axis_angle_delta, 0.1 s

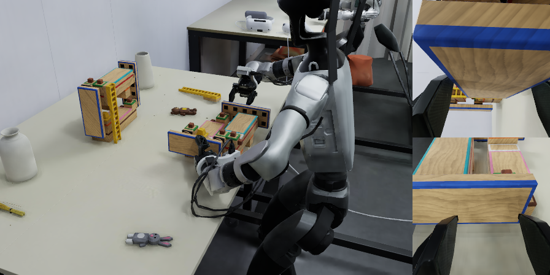R 252 -171 77, 4 94 -35, 100 -5 -1, 50. L 276 115 64, 61 -79 0, -1 -1 -100, 64. Camera -87 1000 638, 31 -81 -49, -93 -36 0

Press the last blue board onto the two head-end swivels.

right position: 0.1 1.0 -0.1; rotation: -0.27 0.11 -0.96 0.4; gripper: 5.0
left position: 0.0 0.0 0.0; rotation: 0.48 -0.13 0.87 0.1; gripper: 2.2
